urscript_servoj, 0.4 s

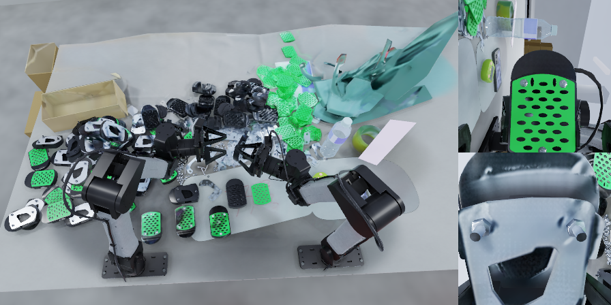R joints 29 94 25 68 -33 90, 302 -35 166, 47 88 -2, -2 -1 -100, 65. L joints -20 111 47 59 66 -90, 340 19 158, 6 -100 -4, 7 -3 100, 90. Camera -103 11 924, 47 -1 -88, -4 -100 -1
servoj([0.5090, 1.6480, 0.4317, 1.1938, -0.5737, 1.5719]) # right
rq_move(85) # right
servoj([-0.3538, 1.9451, 0.8289, 1.0350, 1.1562, -1.5637]) # left
rq_move(20) # left

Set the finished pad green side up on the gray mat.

rq_move(121) # right
servoj([-0.3592, 1.9493, 0.8320, 1.1015, 1.1605, -1.5708]) # left
